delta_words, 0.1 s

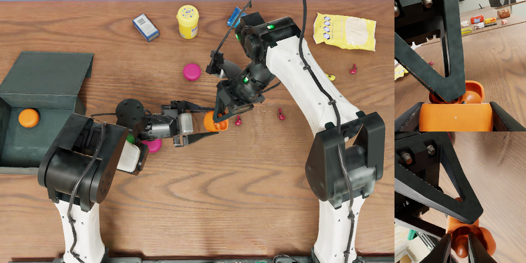R 55 759 301, -50 81 -31, 70 59 41, 14. L 37 779 294, 99 0 10, 10 25 -96, 49. Camera 906, 1 94 33, 100 -1 0

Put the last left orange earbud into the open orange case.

R tipaway 0 close 3 L left 1 away 2 ccw 1 close 11
